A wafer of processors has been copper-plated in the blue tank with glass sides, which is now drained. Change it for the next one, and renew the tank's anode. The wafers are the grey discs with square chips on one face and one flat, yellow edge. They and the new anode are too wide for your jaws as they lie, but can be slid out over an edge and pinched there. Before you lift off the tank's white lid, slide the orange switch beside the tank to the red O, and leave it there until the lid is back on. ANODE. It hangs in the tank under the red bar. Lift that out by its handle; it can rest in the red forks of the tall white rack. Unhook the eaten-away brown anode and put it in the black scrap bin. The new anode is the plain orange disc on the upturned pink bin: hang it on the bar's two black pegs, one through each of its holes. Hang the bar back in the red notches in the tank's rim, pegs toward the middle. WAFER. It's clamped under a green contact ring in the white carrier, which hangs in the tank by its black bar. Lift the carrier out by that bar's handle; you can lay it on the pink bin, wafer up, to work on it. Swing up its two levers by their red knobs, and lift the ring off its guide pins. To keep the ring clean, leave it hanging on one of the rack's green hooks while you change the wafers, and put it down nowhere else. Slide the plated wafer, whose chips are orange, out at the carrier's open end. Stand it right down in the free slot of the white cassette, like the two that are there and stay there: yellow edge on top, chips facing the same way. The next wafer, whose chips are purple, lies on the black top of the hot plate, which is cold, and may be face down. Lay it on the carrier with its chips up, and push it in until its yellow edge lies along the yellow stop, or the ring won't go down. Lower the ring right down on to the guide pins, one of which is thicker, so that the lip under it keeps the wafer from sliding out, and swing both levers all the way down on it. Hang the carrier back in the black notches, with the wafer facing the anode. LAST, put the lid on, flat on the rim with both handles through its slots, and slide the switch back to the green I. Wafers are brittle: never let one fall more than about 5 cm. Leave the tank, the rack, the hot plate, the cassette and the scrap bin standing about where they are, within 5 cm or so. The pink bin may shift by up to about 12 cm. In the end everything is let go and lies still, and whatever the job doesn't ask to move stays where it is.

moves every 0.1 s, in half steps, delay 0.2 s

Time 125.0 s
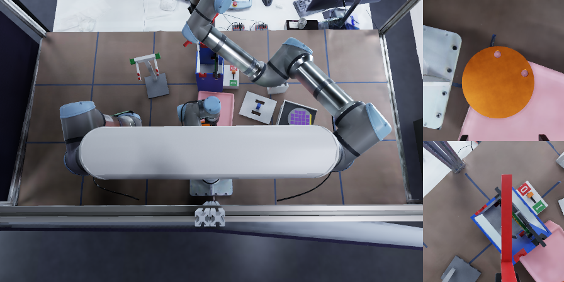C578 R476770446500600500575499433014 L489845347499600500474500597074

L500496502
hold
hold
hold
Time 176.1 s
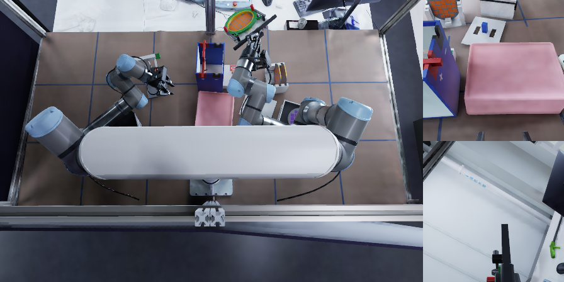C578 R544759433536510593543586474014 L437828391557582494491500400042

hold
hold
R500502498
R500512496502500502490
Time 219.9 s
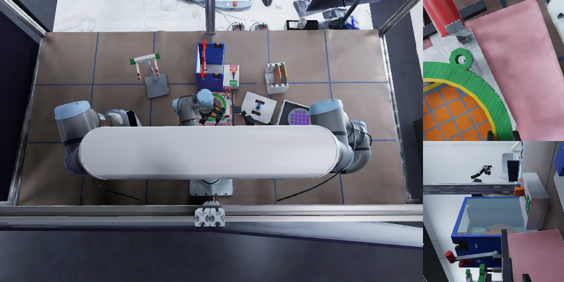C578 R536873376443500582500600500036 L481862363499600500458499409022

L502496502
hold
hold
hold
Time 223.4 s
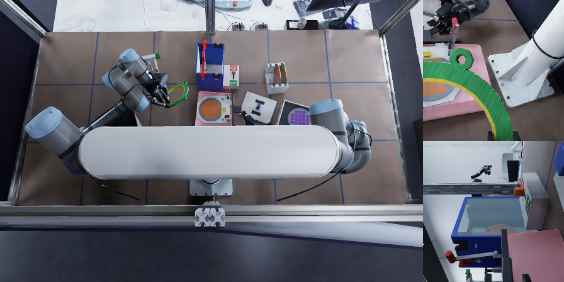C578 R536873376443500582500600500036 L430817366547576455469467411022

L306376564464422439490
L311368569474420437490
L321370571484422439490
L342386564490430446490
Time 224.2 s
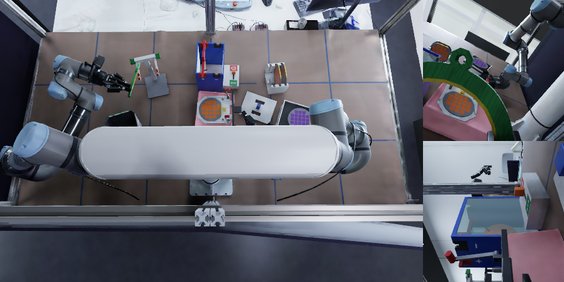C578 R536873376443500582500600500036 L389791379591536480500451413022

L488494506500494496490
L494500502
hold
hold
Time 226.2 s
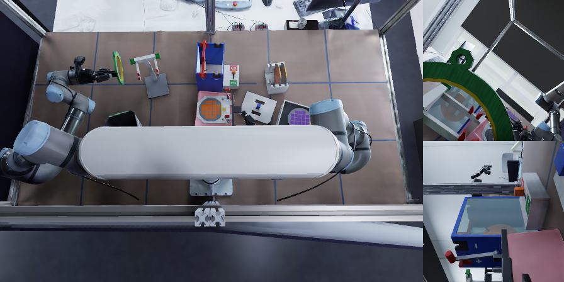C578 R536873376443500582500600500036 L365810407598509515517437424022

L505520520498498496490
L510570562491492486490
L516622599485484479490
L518638607483480477490
L515614585485484483490
L510578556492488488490
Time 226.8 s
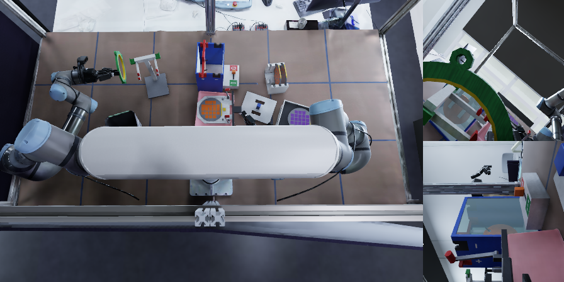C578 R536873376443500582500600500036 L366816413598505517516434427022

L505544530496494494490
L503520514
L500508506
hold
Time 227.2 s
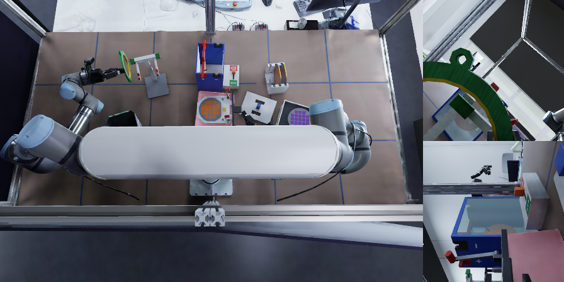C578 R536873376443500582500600500036 L368827421597500522516430431022

hold
hold
hold
hold
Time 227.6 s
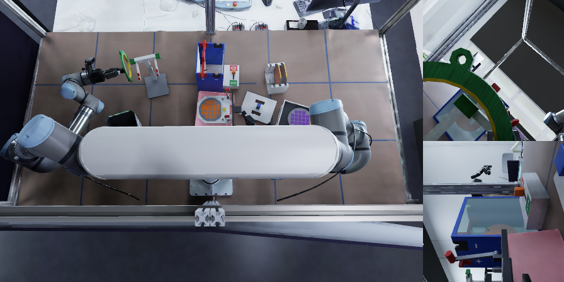C578 R536873376443500582500600500036 L368828422597500523516430431022

L526500507
L573504517498498500490
L599506522
L589506521
L565504514
L538502509
L520500503
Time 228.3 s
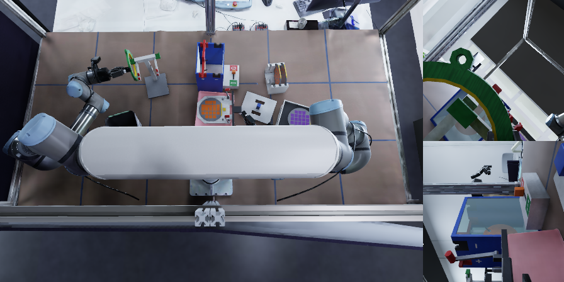C578 R536873376443500582500600500036 L376829424597500523517429431022

L510500502
L504500502
hold
hold
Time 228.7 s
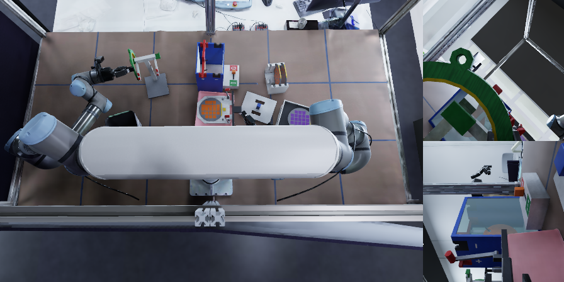C578 R536873376443500582500600500036 L380829425597500524517429432022

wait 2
L498504500
L498508500
L498510498
L500512498
L500512498
L500512500
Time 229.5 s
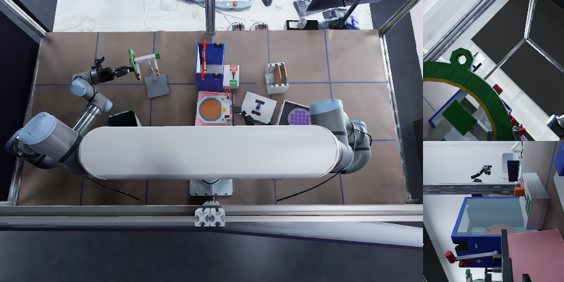C578 R536873376443500582500600500036 L380830425597500524517429432022

L500510500
L500510500
L500508500
L500508500
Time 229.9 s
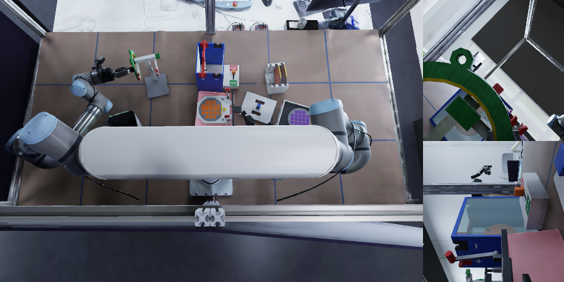C578 R536873376443500582500600500036 L380831425597500524517429432022

L500508500
L500508500
L500510500
L500510500
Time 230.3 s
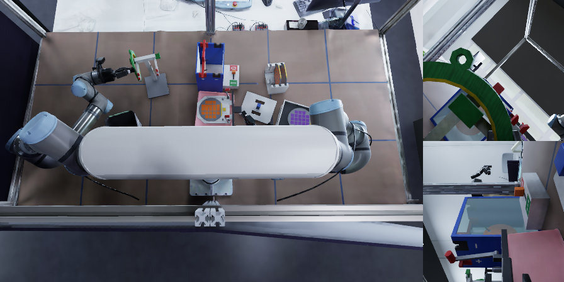C578 R536873376443500582500600500036 L380832425597500524517429432022

L500510500
L500508500
L500508500
L498506498
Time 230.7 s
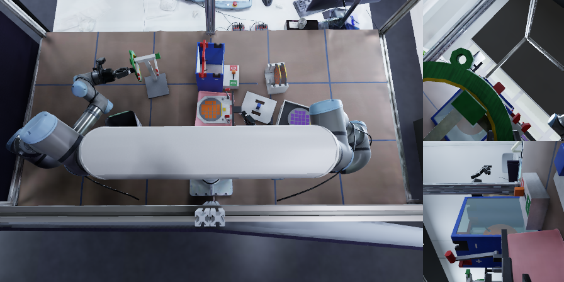C578 R536873376443500582500600500036 L380833425597500524517429432022

L498504498
hold
hold
hold
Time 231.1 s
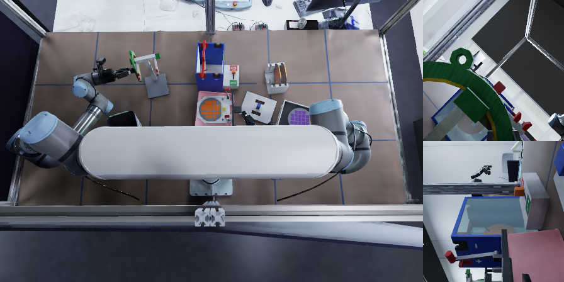C578 R536873376443500582500600500036 L380834425597500524517429432022

L498502500500502500520
L500502500500502500520
L500500500500500500520
L502498500500500500520
L502498502500500500520
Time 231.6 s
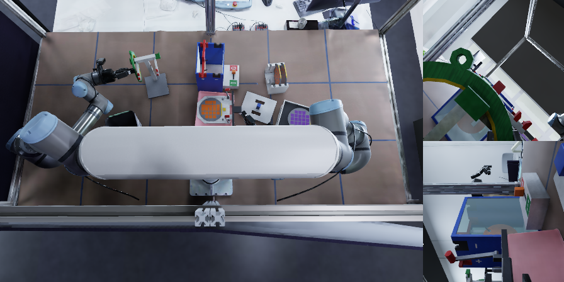C578 R536873376443500582500600500036 L380834425597500523517429432022

hold
hold
hold
hold
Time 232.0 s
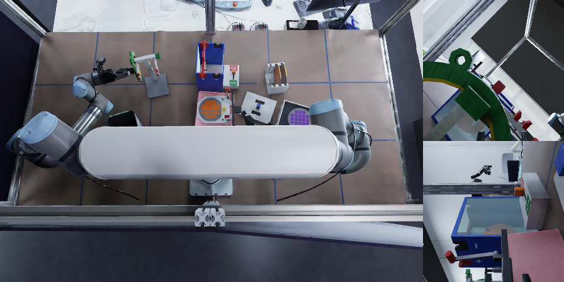C578 R536873376443500582500600500036 L380834425597500523516429432042

L480498495
L441498486
L423498481
L429502483
L447502488
L470502491
L482502495
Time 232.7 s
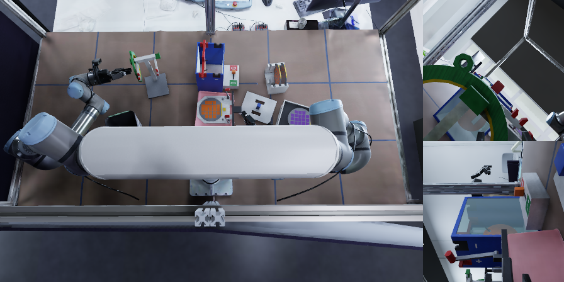C578 R536873376443500582500600500036 L373833424597500523516429432042

L490502496
L494502498
L496502498
hold
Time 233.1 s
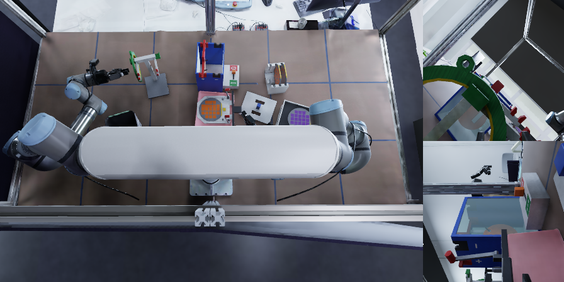C578 R536873376443500582500600500036 L371833423597500523516429432042

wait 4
L508482488500506504500
L520440459503520516500
L525404431503532528500
L525396423503536532500
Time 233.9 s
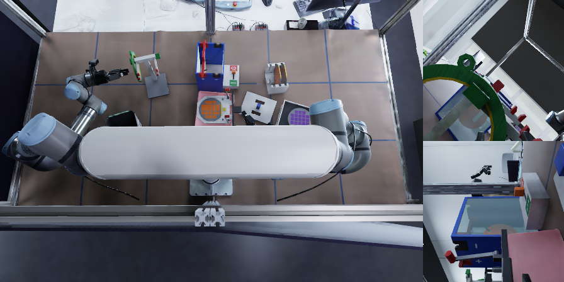C578 R536873376443500582500600500036 L371833422597501522516429432042

L518418435503528526500
L508446456503518518500
L503470476502510510500
L502486488500504506500
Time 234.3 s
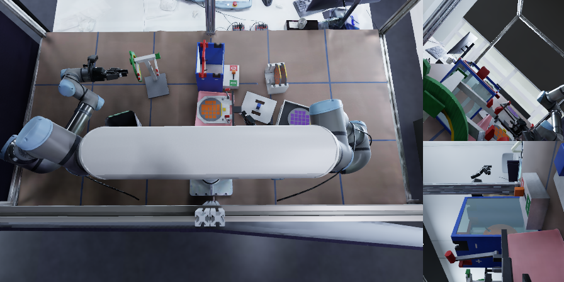C578 R536873376443500582500600500036 L373822414599511510515431429042

L502492494
L502496498
hold
hold
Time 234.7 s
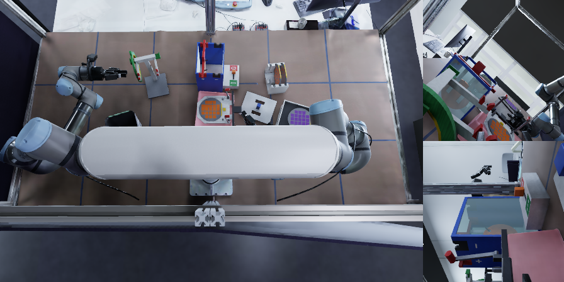C578 R536873376443500582500600500036 L374820412599515507515432428042

L514488493500506502500
L547456472496516512500
L586416443495530524500
L615378412494542540500
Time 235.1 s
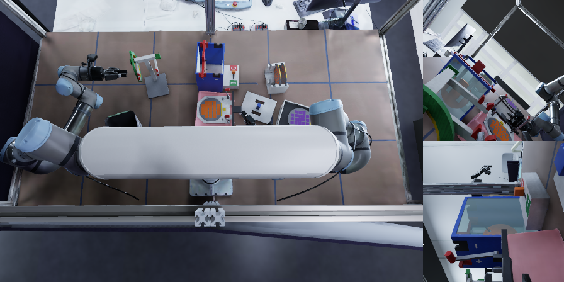C578 R536873376443500582500600500036 L374819412599515506515432428042

L620360391496544554500
L606364386498540560500
L576390401502530554500
L547426430504520540500
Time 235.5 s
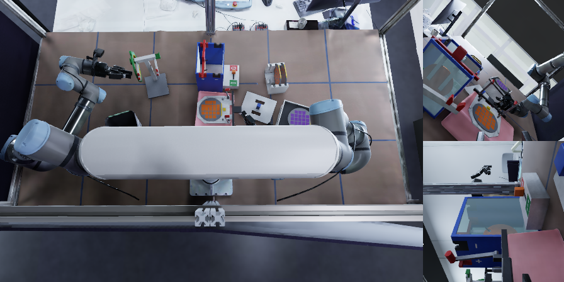C578 R536873376443500582500600500036 L386807403595529491514432428042

L526458459503510524500
L513478479502506512500
L506490492502502506500
L504496496
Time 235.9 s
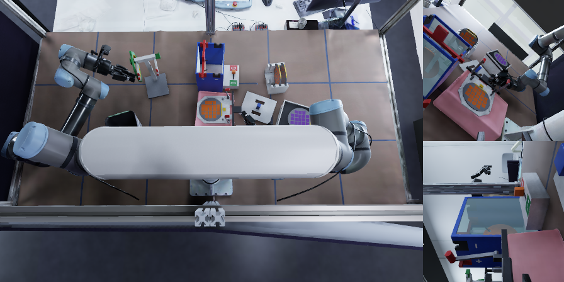C578 R536873376443500582500600500036 L393796393587546482519436425042

hold
hold
hold
L504504500498502500500
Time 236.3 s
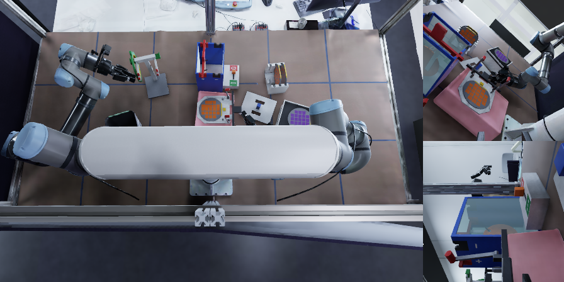C578 R536873376443500582500600500036 L394795392586548482519437425042

L514520493496506506500
L528540487495514514500
L545568476493522526500
L561594468491532536500
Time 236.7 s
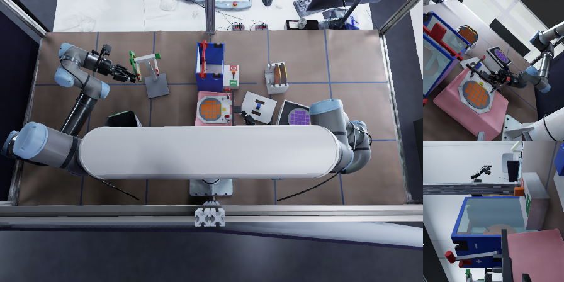C578 R536873376443500582500600500036 L395796392585549481519437425042

L574616459492538548500
L586634455494544556500
L596646452498548564500
L604652454505552568500
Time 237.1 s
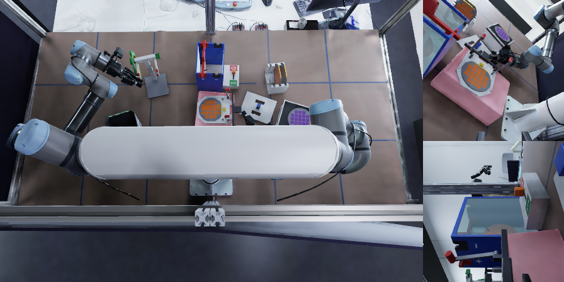C578 R536873376443500582500600500036 L401806388575559470519437425042

L613650460513554570500
L623644469523554569500
L635634479531552565500
L648618486538548559500
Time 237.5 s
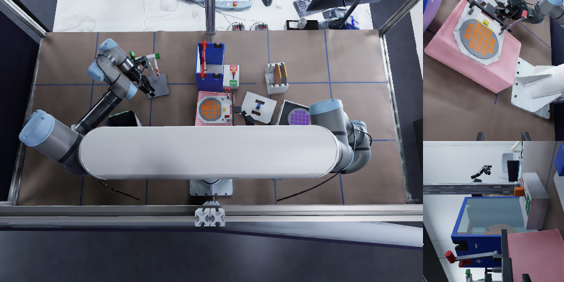C578 R536873376443500582500600500036 L413823383548577457519443420042

L662602494546544552500
L674582499550538542500
L684562501553534534500
L688542501553528524500
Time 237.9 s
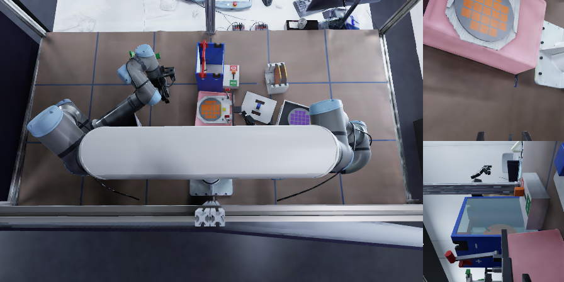C578 R536873376443500582500600500036 L430838381517591462513460409042

L686524499553522516500
L676510497548518510500
L656498494542512504500
L630494493534510501500
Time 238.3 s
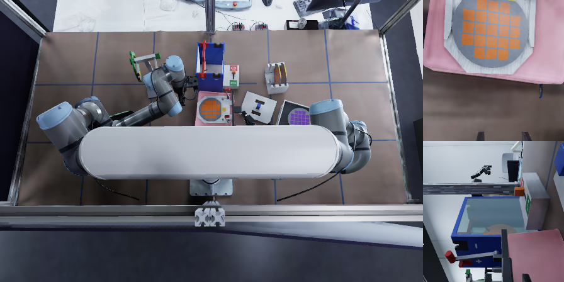C578 R536873376443500582500600500036 L452844381502598482505482402042

L598492492524506499500
L564496494516504499500
L538498497508502500500
L520500497
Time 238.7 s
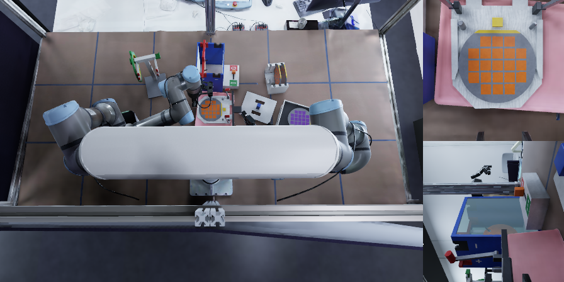C578 R536873376443500582500600500036 L468843380500600497500497400042

L512502498
L506502498
L504504498
L502504498
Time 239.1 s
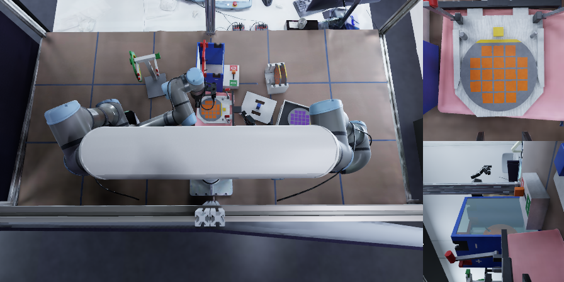C578 R536873376443500582500600500036 L471843380500600500499500400042

hold
hold
hold
hold
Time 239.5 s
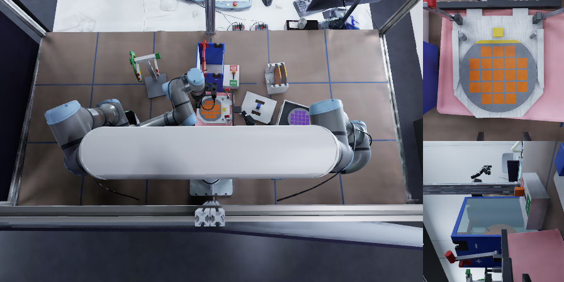C578 R536873376443500582500600500036 L471843380500600500499500400042

hold
L516510503
L560538510
L621576513
L679610511
L714634504
L676608499
L666602490
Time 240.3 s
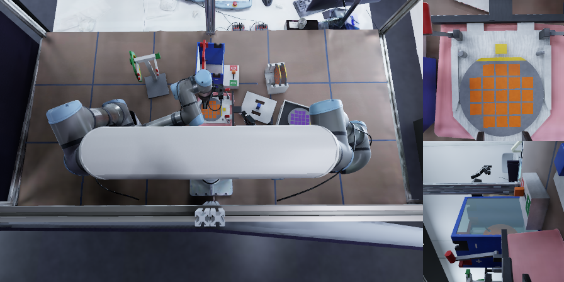C578 R536873376443500582500600500036 L483851381500600500500500400042

L630578487
L592554488
L558534492
L532518495
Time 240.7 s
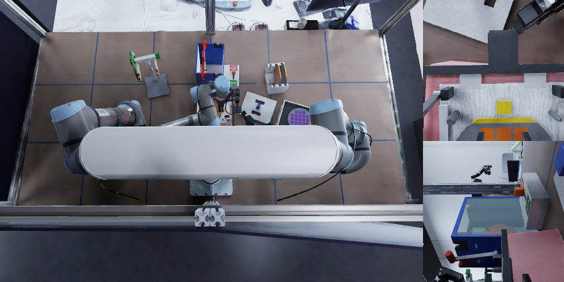C578 R536873376443500582500600500036 L504864380500600500500500400042

L516508497
L508502500
L504500500
hold
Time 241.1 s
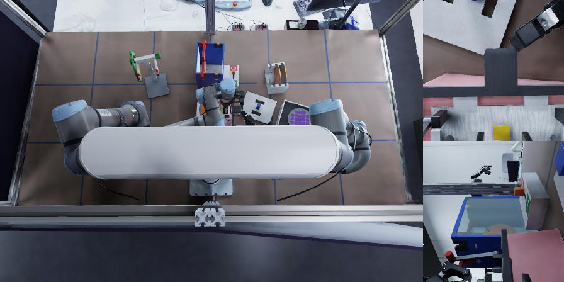C578 R536873376443500582500600500036 L509867380500600500500500400042

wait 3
L500512500
L500524500
L500536500
L498534500
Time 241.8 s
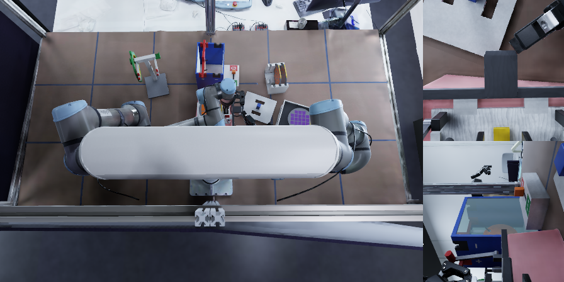C578 R536873376443500582500600500036 L509868380500600500499500400042

L496532500
L496526500
L496520500
L496516500
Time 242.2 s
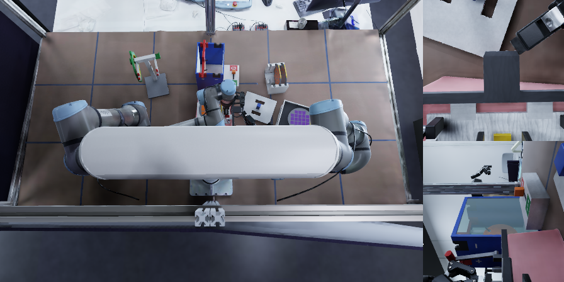C578 R536873376443500582500600500036 L510871380500600500499500400042

L496512500
L494508500
L494506500
L492506500
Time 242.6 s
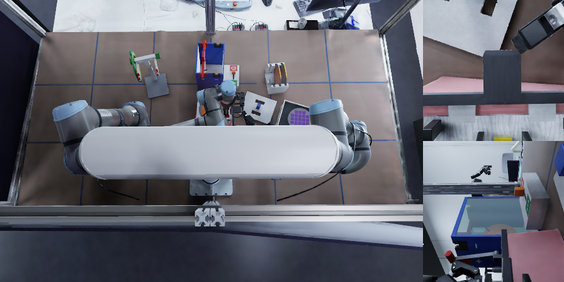C578 R536873376443500582500600500036 L510872380500600500499500400042

L490504500
L490502500
L488500500
L488498500
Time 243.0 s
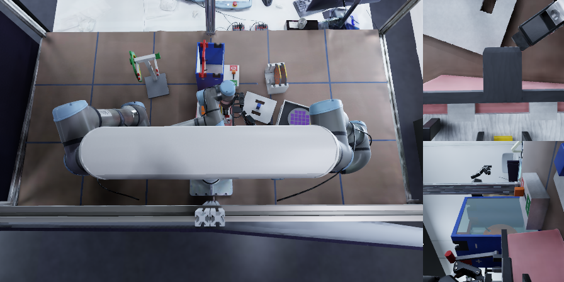C578 R536873376443500582500600500036 L509873380500600500499500400042

L482498501
L478498501
L474498503
L472498503
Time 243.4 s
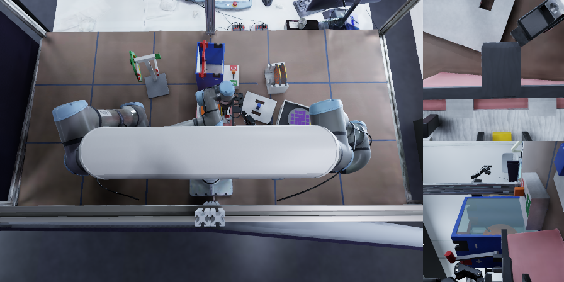C578 R536873376443500582500600500036 L508874379500600500499500400042

L472498503
L472498503
L470498503
L470498503
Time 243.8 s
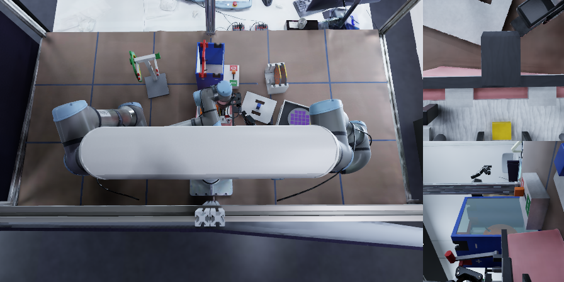C578 R536873376443500582500600500036 L505874379500600500499500400042

L470498503
L470498503
L470498503
L470498503
